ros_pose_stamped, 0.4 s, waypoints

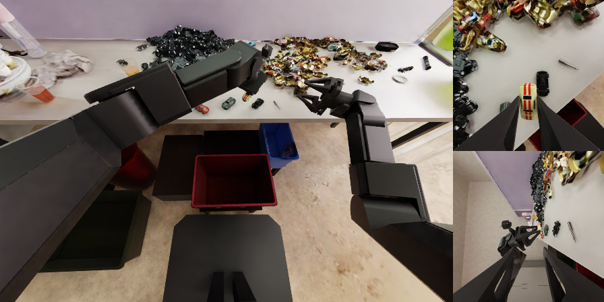R 634 -243 106, 48 88 -1, -1 -1 -100, 48. L 674 -72 70, 41 -26 -87, -65 -76 -8, 28. Base. Camera 217 27 424, 49 -2 -87, 0 -100 2
right_pose: {position: {x: 0.6335, y: -0.2429, z: 0.1064}, orientation: {x: -0.687, y: 0.177, z: -0.175, w: 0.682}}
right_gripper: {position: 0.0481}
left_pose: {position: {x: 0.6739, y: -0.0718, z: 0.0700}, orientation: {x: 0.905, y: -0.344, z: 0.245, w: 0.051}}
left_gripper: {position: 0.0280}
base: {forward: 0.0000, left: 0.0000, turn_left: 0.000}

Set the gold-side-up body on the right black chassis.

right_pose: {position: {x: 0.6348, y: -0.2445, z: 0.1082}, orientation: {x: -0.686, y: 0.177, z: -0.175, w: 0.683}}
right_gripper: {position: 0.0496}
left_pose: {position: {x: 0.6748, y: -0.0802, z: 0.0731}, orientation: {x: 0.904, y: -0.341, z: 0.252, w: 0.056}}
left_gripper: {position: 0.0248}
